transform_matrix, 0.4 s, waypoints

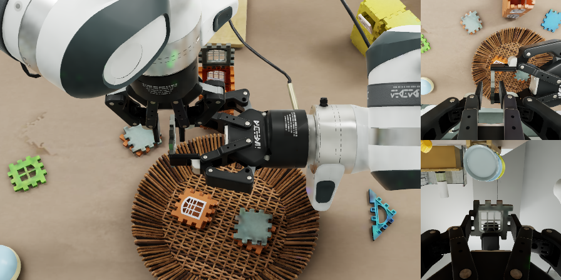R 390 60 187, -5 100 0, -100 -5 1, 54. L 389 68 209, -1 0 -100, 5 -100 0, 28. Camera -7 2 867, 50 2 -86, 4 -100 0
right matrix: -0.005 -0.999 -0.048 0.390 0.001 -0.048 0.999 0.060 -1.000 0.005 0.002 0.187; gripper: 0.054
left matrix: 0.999 0.047 -0.006 0.389 0.047 -0.999 0.000 0.068 -0.006 0.000 -1.000 0.209; gripper: 0.028

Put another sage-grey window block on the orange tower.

right matrix: -0.007 -0.999 -0.048 0.390 0.001 -0.048 0.999 0.060 -1.000 0.007 0.001 0.187; gripper: 0.014
left matrix: 0.999 0.049 0.005 0.387 0.049 -0.999 0.000 0.070 0.005 0.001 -1.000 0.206; gripper: 0.025
